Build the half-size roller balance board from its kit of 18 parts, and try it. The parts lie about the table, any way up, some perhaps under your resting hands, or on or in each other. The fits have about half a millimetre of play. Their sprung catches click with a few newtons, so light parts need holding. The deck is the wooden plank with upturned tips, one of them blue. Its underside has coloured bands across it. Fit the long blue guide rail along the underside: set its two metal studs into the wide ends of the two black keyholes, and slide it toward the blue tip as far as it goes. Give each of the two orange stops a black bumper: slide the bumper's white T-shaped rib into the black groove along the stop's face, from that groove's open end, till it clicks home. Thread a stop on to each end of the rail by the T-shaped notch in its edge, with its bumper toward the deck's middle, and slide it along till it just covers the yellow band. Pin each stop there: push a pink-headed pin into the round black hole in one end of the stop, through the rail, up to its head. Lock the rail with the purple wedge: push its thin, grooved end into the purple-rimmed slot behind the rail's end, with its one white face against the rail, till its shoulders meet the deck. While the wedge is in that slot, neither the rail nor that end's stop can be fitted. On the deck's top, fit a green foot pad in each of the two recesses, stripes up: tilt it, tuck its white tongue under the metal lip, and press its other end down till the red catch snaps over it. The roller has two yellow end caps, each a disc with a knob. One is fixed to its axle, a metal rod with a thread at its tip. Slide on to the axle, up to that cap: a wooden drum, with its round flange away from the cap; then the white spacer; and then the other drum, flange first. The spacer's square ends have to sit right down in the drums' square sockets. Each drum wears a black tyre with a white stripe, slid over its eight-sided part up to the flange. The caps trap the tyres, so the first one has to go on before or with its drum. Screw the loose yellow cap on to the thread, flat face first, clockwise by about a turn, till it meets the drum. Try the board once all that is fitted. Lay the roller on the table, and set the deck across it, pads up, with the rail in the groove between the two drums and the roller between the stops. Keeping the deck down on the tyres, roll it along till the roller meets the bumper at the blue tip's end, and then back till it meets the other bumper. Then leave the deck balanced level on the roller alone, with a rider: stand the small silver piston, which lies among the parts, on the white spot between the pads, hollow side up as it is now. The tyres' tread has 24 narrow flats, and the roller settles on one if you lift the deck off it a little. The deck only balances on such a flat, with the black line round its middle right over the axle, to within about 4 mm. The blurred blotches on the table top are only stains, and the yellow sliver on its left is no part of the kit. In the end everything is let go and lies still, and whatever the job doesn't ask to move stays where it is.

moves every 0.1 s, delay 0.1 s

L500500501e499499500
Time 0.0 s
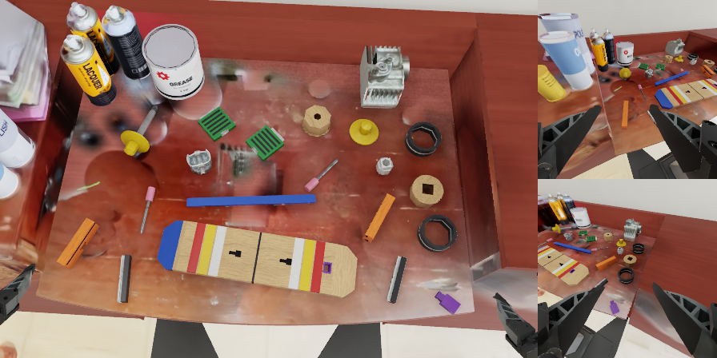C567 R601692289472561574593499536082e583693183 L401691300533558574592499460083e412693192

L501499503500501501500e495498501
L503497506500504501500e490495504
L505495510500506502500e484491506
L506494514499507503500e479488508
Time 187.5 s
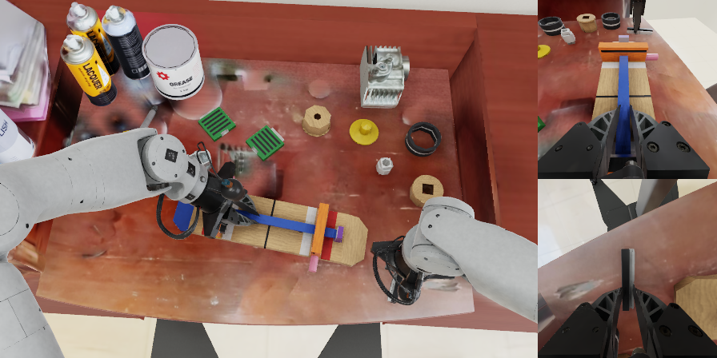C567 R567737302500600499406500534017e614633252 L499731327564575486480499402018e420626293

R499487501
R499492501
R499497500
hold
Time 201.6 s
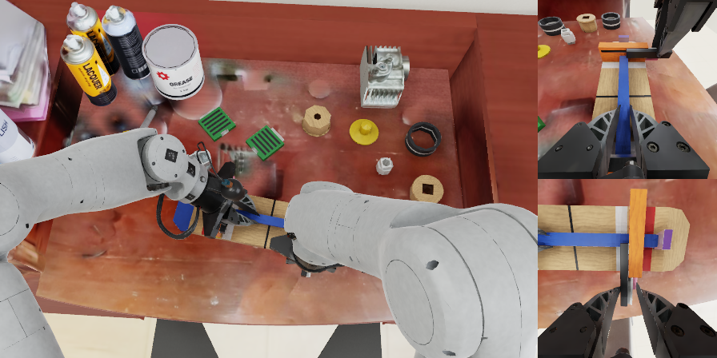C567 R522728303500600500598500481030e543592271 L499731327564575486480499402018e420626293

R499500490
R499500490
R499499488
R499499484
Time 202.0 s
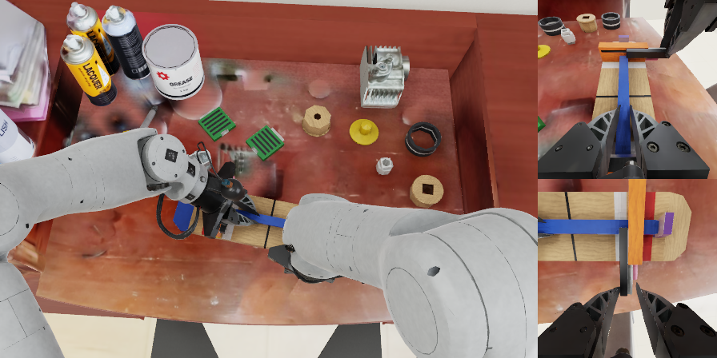C567 R521728298499600500598501480030e543590270 L499731327564575486480499402018e420626293

R499500484
R499500490
R504500497
R509500500
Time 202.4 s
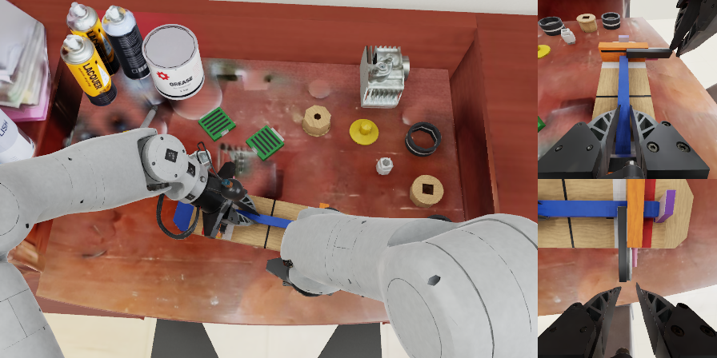C567 R521728294499600500598501480030e542589268 L499731327564575486480499402018e420626293

R508500506
R505499511
R502500513
R502500511
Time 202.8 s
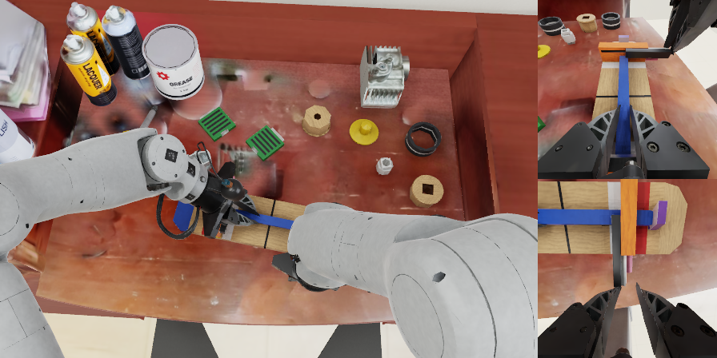C567 R523728298499600500598501480030e543590269 L499731327564575486480499402018e420626293

R502500510
R503500511
R502500509
R502500509
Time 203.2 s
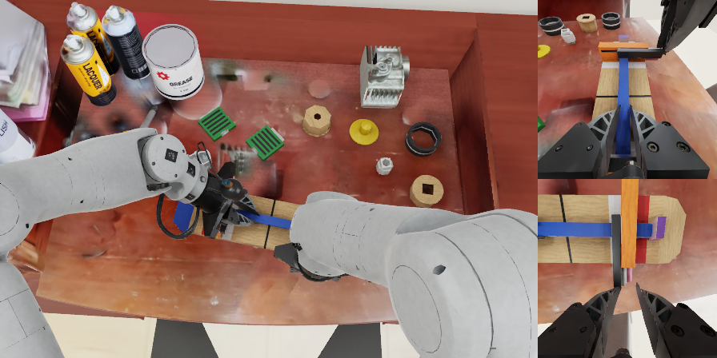C567 R524728301499600499598501481030e544591270 L499731327564575486480499402018e420626293

R502500508
R502500507
R502500507
R502500506
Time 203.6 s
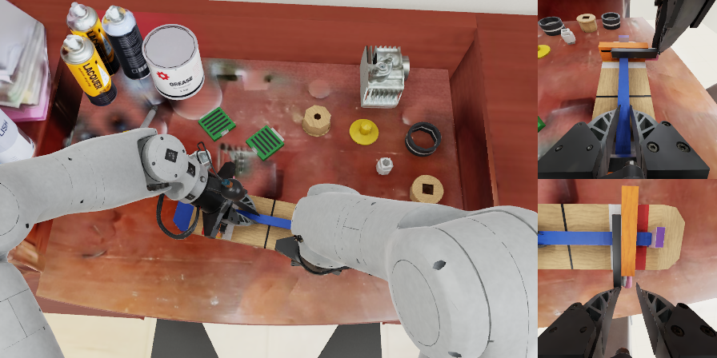C567 R525728303499600499598501481030e544591271 L499731327564575486480499402018e420626293

R502500506
R501500505
R501500504
R501500504
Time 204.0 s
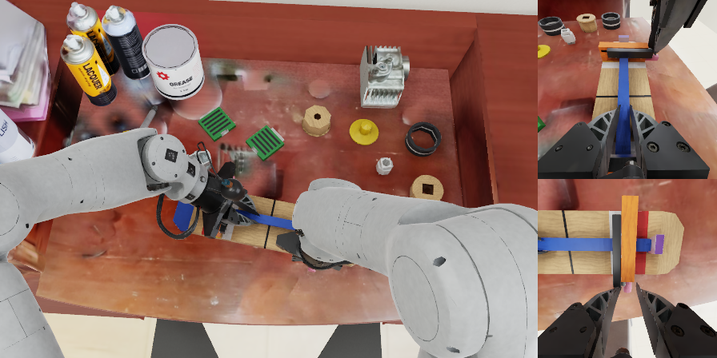C567 R525728305499600500598501480030e544592272 L499731327564575486480499402018e420626293

R502500504
R502500504
R501500503
R501500504
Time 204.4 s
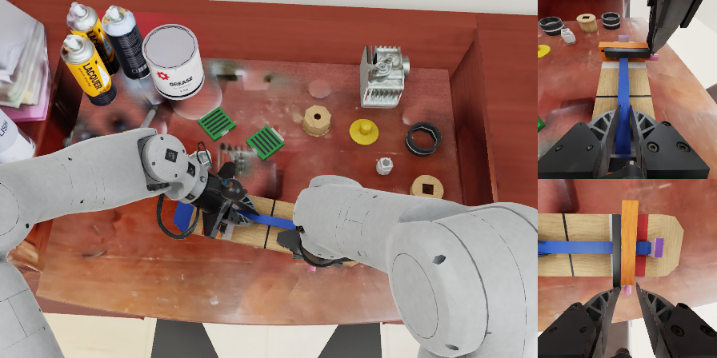C567 R525728306499600499598501480030e544592272 L499731327564575486480499402018e420626293

R501499504
R502499504
R502500504
R501500503
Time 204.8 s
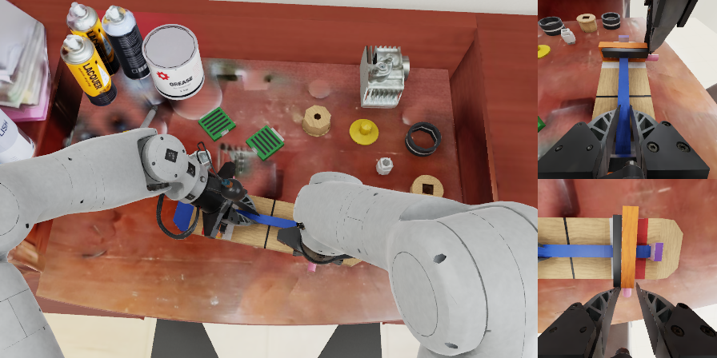C567 R525728308499600500598501481030e544593273 L499731327564575486480499402018e420626293

R501500503
R501500504
R501500503
R501500502
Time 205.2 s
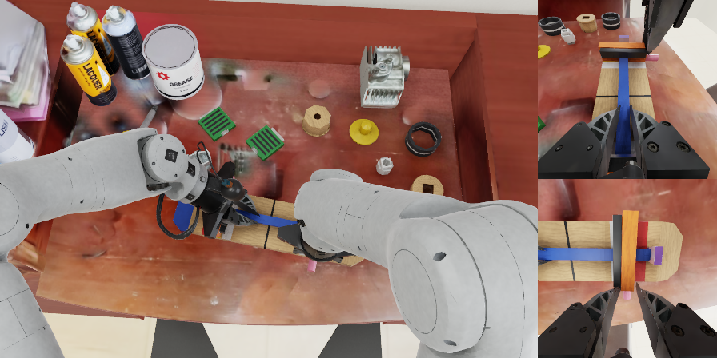C567 R525728309499600499598501480030e545593273 L499731327564575486480499402018e420626293

R501500502
R501500502
R502500502
R502499501
R501499501
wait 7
R500500500 L500496500
R500500499 L500490500
R500500497 L500485500
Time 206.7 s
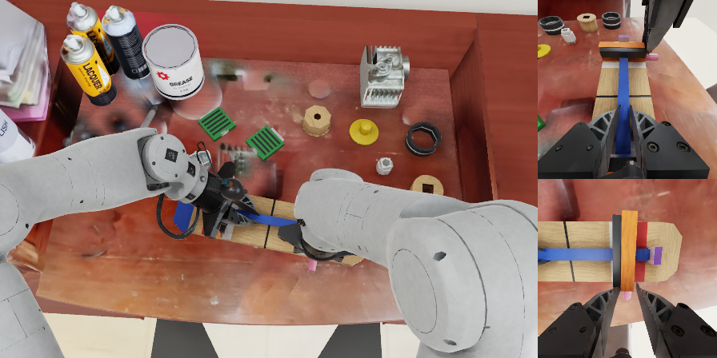C567 R526728309499600500598500480030e545593273 L498731327564576486480499402018e420625292

R499500496 L501481499
R498501495 L502480499
R498495496 L503486500
R499490497 L503492500
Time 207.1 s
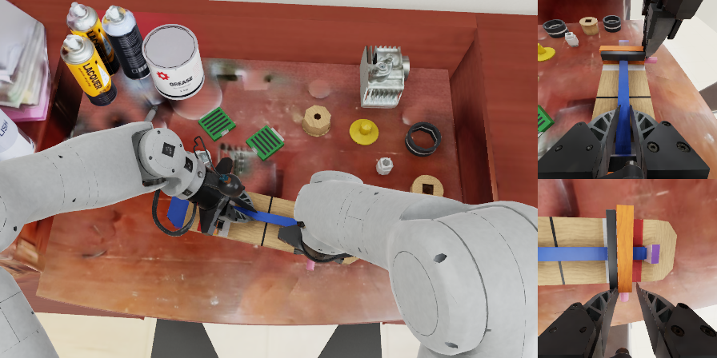C567 R526727308500600500598500480030e545592272 L498726327563577486480499402018e419622291

R499489498 L503495500
R499490497 L503495500
R498491497 L503495501
R498493497 L503496501
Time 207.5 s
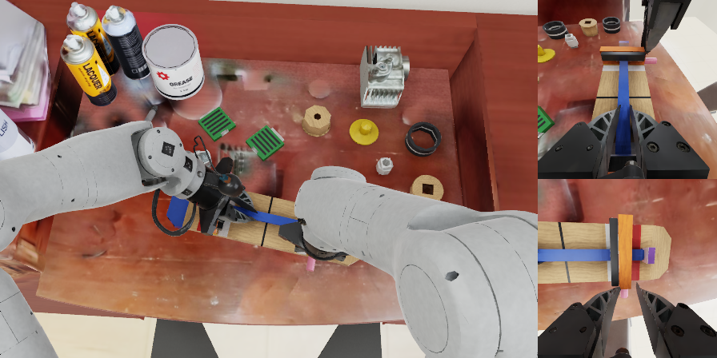C567 R526723308500600501598500480030e545590269 L498725327563576486480499402018e419622291

R498494497499500500530 L503496501
R498494496499500500530 L502496501
R498494497499500500517 L502496501
R499495497 L502496501
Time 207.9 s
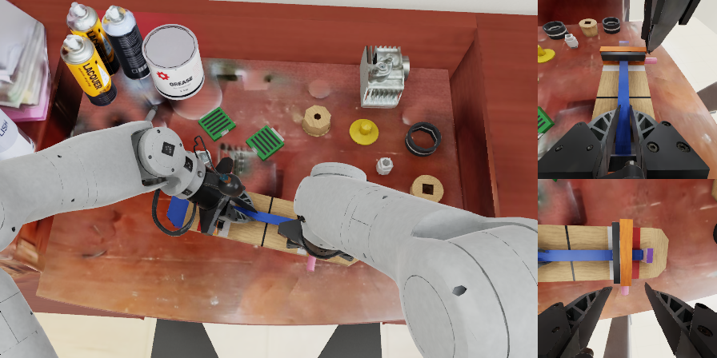C567 R526720308501600501598500480059e545588267 L498725327563576486480499402018e419622291

R499495497 L502496501
R498495497 L502496501
R498496497 L502497501
R498497497 L502499500
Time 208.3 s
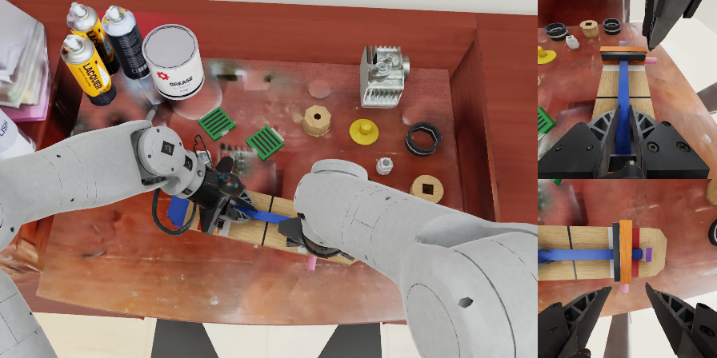C567 R526718309501600501598499479060e545587266 L498725327563576486480499402018e419621290

R498498497 L501500500
R498498497
R498498497
R498497497
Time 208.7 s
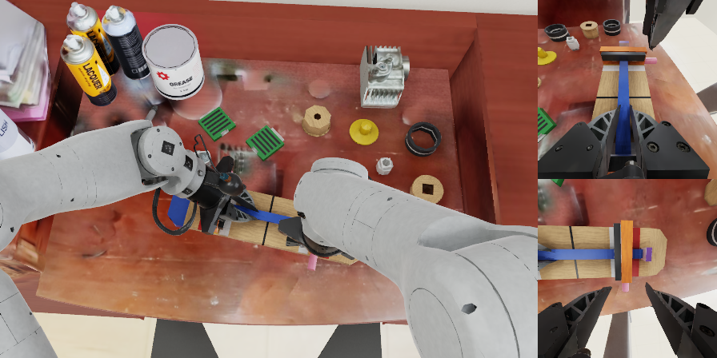C567 R526717309501600500598499479060e546587265 L498724327564576486480499402018e419621290

R499497497
R499498497
R499498496
R498498496
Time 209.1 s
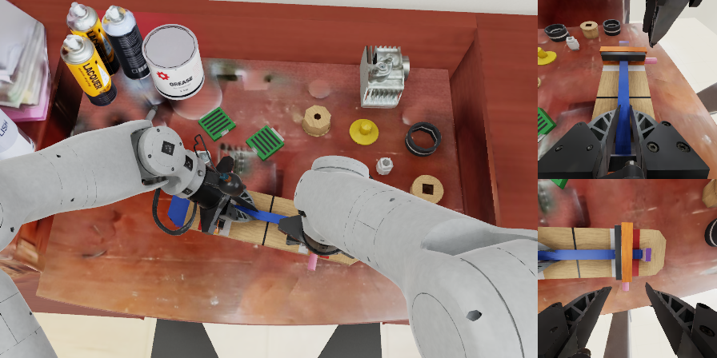C567 R526715309501600501598499479060e546586264 L498724327564576486480499402018e419621290

R498498497
R498498497
R498498497
R498499497
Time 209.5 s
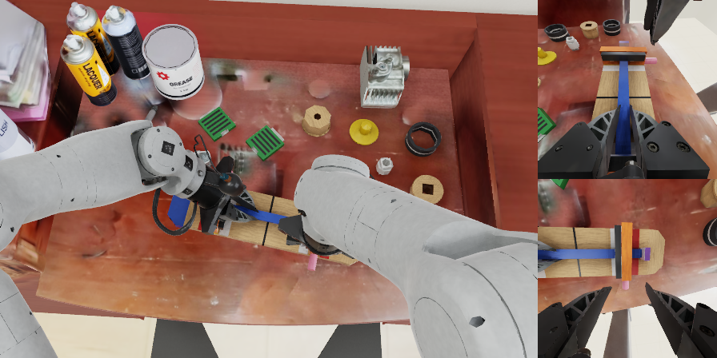C567 R526714308501600500598499479060e546586263 L498724327564576486480499402018e419622290

R499500497
R499500497
R499500497
R499501497
R499501497
R499501498
R499501498
R499501498
R499501498
R499501498
R499501498
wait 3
R498500499500501501500e502500500
R495499500500504504500e505500500
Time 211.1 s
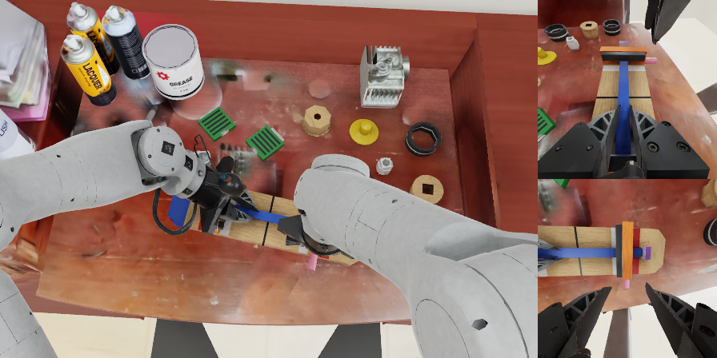C567 R525714308500600500598500479060e547585263 L498724327564576486480499402018e419622290

R491496502500509507500e509499499
R488493504500514509500e512499498
R485491507500518512500e516498497
R483488509500521514500e519498496
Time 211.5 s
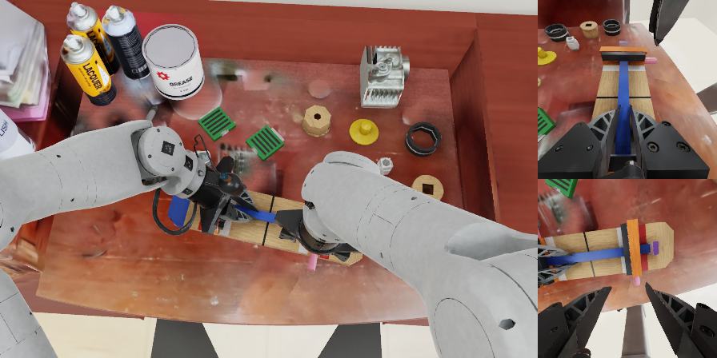C567 R521712309488599501593511464060e551585263 L498724327564576486480499402018e419622290

R482485511500525515500e522498495
R483481514499527516500e524499494
R485479516498528517500e525500493
R488477518497530518500e526501493
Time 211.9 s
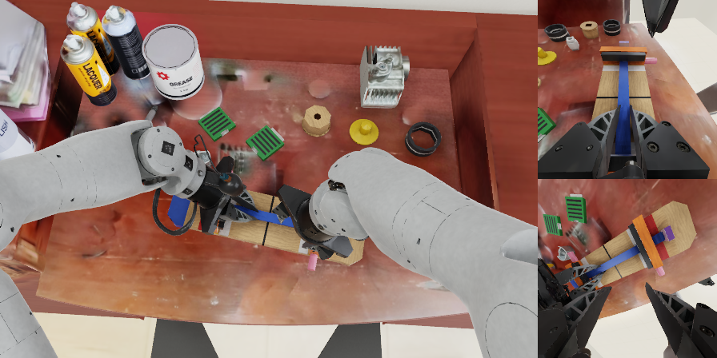C567 R513706314467594508568530433060e560585260 L498724327564576486480499402018e419622290

R490477518496530518500e527502492
R494476519494530518500e527503492
R497476518493530518500e527504492
R500478517492529517500e526505491
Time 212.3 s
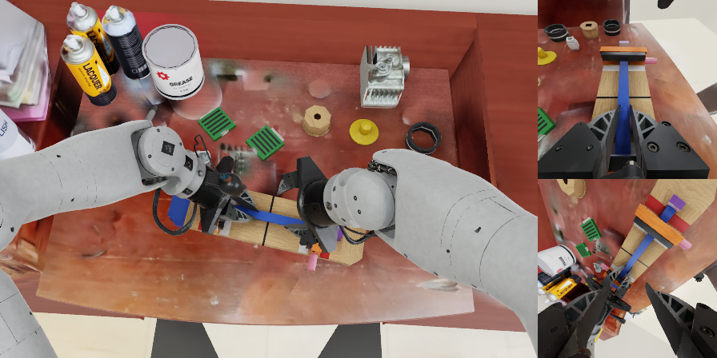C567 R509694323448582524515536408060e572586257 L498724327564576486480499402018e419622290

R502480514490526517500e524506492
R504482513490524516500e522506492
R505484510490522514500e521506492
R504486508490519513500e519506492
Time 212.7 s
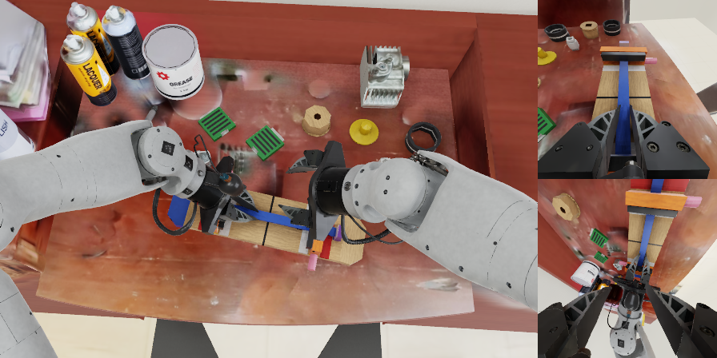C567 R510687328439572533472520406060e581589253 L498724327564576486480499402018e419622290

R504488506491516511500e515506494
R504491505493512509500e512505494
R503494503495509507500e509504496
R503497502497505503500e505502497
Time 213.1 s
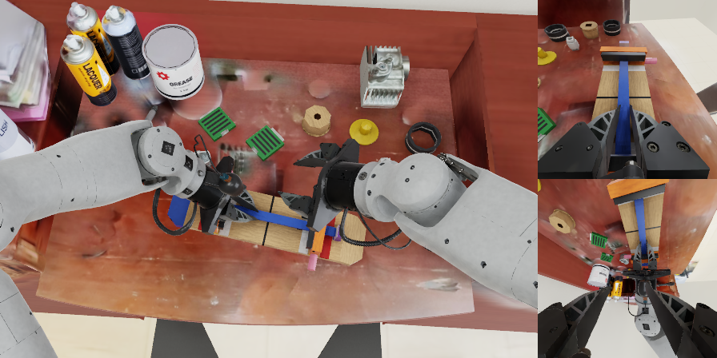C567 R511683330436567537455506411060e586591251 L498724327564576486480499402018e419622290

R502499500e502500498
hold
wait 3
R498499501500501502500e501501501
R492498503498504505500e504505504
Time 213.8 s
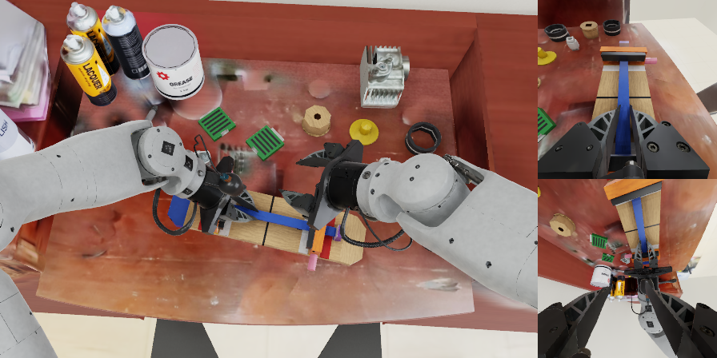C567 R511682330435566539452504413060e588592251 L498724327564576486480499402018e419622290

R486497505496507509500e507509508
R480495506494510513500e510514512
R478495509491513516500e513519515
R478496510489515518500e515523517
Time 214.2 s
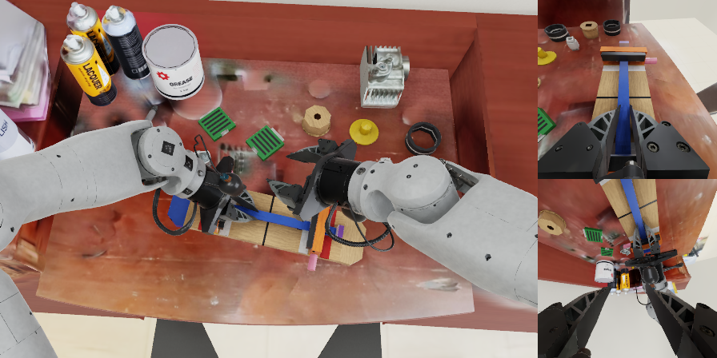C567 R504680334431557544439487422060e592597254 L498724327564576486480499402018e419622290

R482498511486518518500e516526516
R488500511483520518500e518529515
R493505509480521518500e518532513
R498510507477522517500e518534510
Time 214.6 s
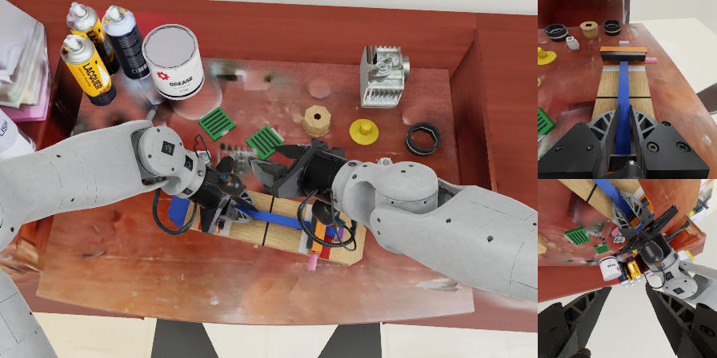C567 R500679339431549553428457445060e598606259 L498724327564576486480499402018e419622290

R503515503475521516500e517534507
R506518498474520515500e517533504
R508521493474518512500e515531501
R508520488474515510500e514529499
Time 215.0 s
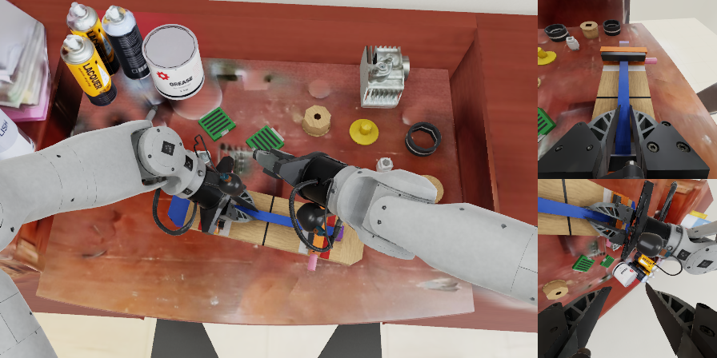C567 R503687340437554555433426496060e606621261 L498724327564576486480499402018e419622290

R508519486476513509500e512526497
R506516485479511508500e510522496
R505514485482508506500e508517496
R503510488487505504500e506513496
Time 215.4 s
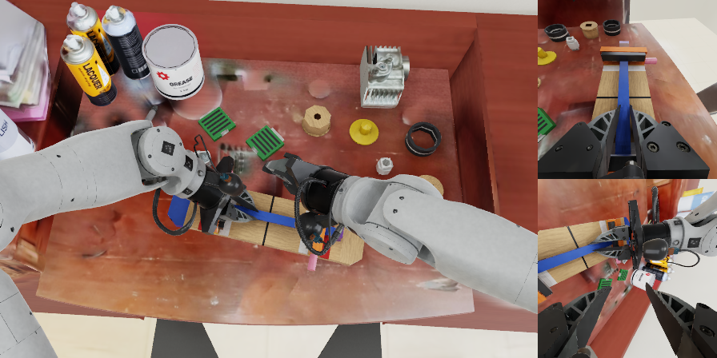C567 R505693334438562548443422527060e610629260 L498724327564576486480499402018e419622290

R502505493493503502500e503508498
R500502497497501501500e501503499
hold
hold
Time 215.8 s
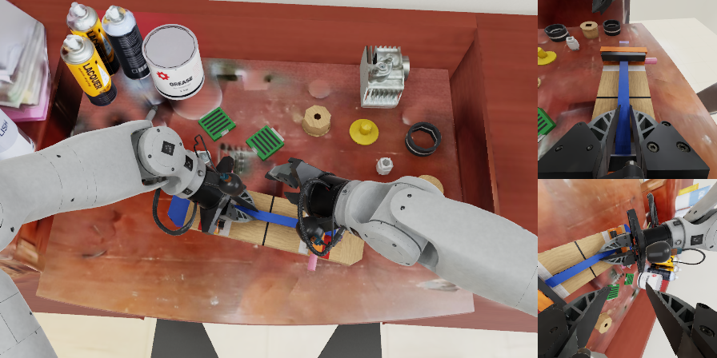C567 R506695332437564544447423537060e611632259 L498724327564576486480499402018e419622290

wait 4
L501498502500498499490e498500499
L504493506498492496490e493502496
L507487511496484493490e486504493
L507482517494477491490e480506489
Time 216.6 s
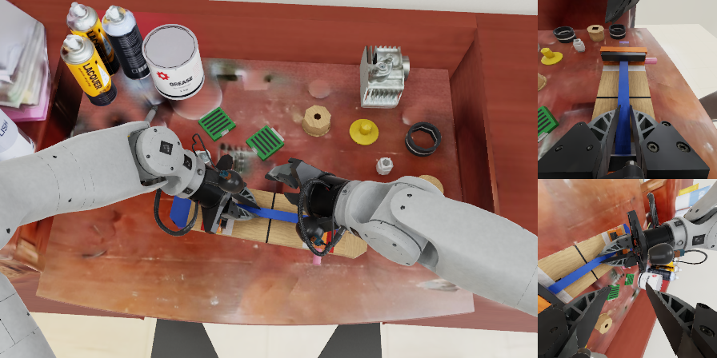C567 R506695332437564544447423537060e611632259 L500723329567573490488498401018e417622289

L504479519491473489490e475507485
L499477520488470488490e472509482
L492478517485468488490e470511478
L488480513483469489490e470512475
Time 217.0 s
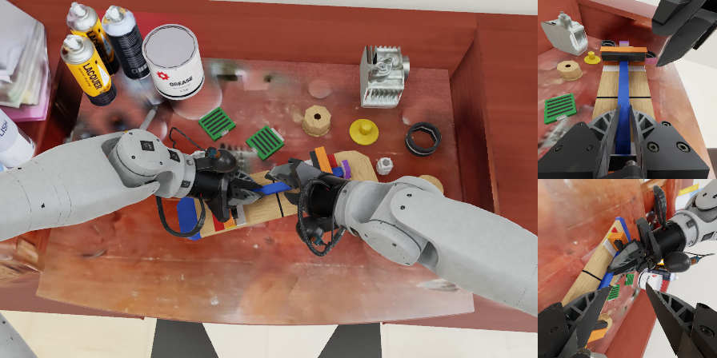C567 R506695332437564544447423537060e611632259 L501713338578562513534477409018e405626283

L485482507482472490490e471513474
L485484500481475490490e474513473
L486487493481479490490e477512474
L488489488483484492490e481511476
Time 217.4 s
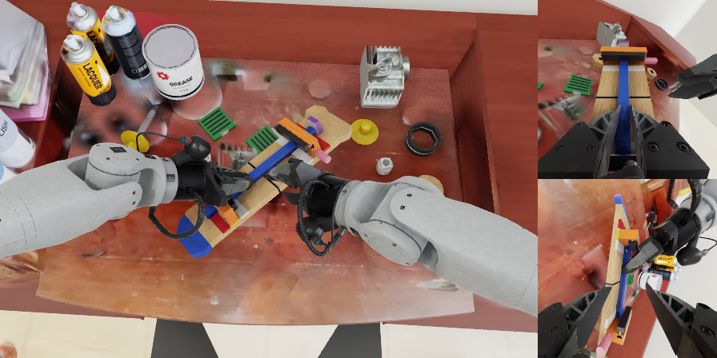C567 R506695332437564544447423537060e611632259 L495708339577559525558452434018e396630274

L491490487486488493490e484510479
L495490489490492494490e489508484
L498493493494496497490e494505490
L500496498e498502496
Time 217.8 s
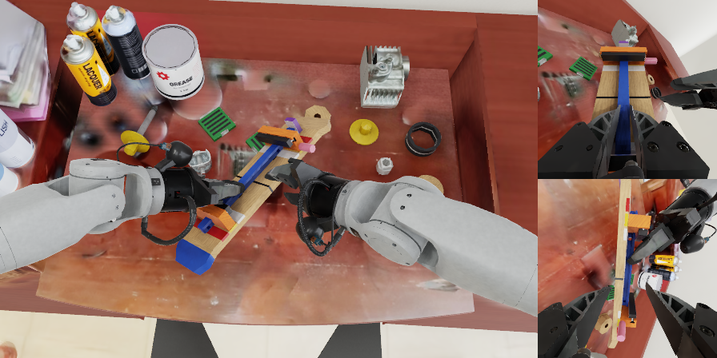C567 R506695332437564544447423537060e611632259 L491706335577558526563437455018e390633267

L501498499
L501499499
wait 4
R497504502
R493508504499501501500
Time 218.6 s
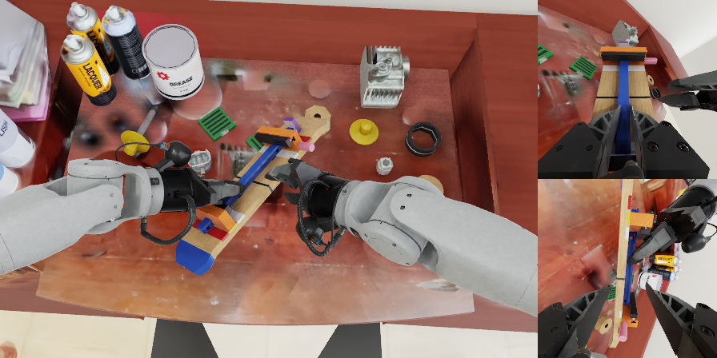C567 R506695332437564544447423537060e611632259 L491705335577558526563436456018e389634266

R491510505
R494507504
R494507504499501501500
R493508505
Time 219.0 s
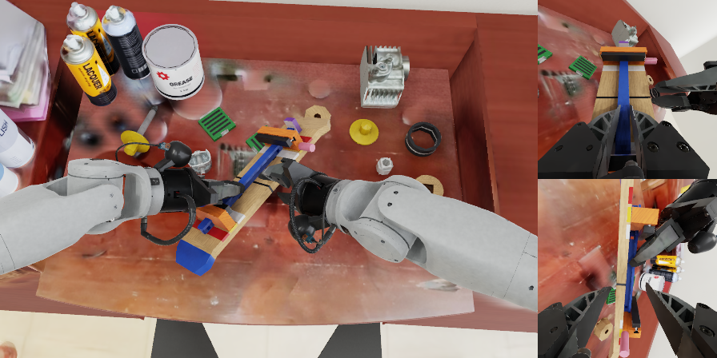C567 R502699334437564544449423539060e608633264 L491705335577558526563436456018e389634266

R492509504499501501500
R494506504
R495506504e492493508
R495506504499501501500e491492508
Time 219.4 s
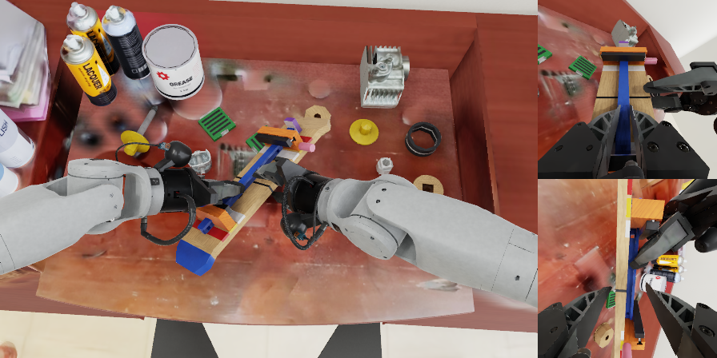C567 R500702335437564544450423540060e606633267 L491705335577558526563436456018e389634266

R496506504
R496505505
R496505503
R497504503500501500500
